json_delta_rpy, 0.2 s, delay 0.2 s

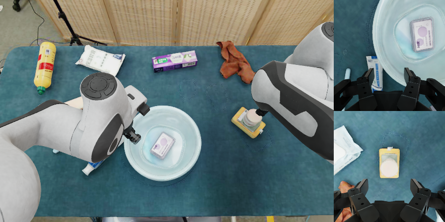R 553 -301 197, 0 0 -100, -79 62 0, 75. L 436 142 140, 0 1 -100, -61 -80 0, 55. Camera 244 -9 852, 37 3 -93, 9 -100 0

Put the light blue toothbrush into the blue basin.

{"right": {"grip": 0.88}, "left": {"position": {"x": 1.1, "y": 29.6, "z": -1.3}, "rotation": {"roll": 0.2, "pitch": 0.0, "yaw": -1.6}, "grip": 0.42}}
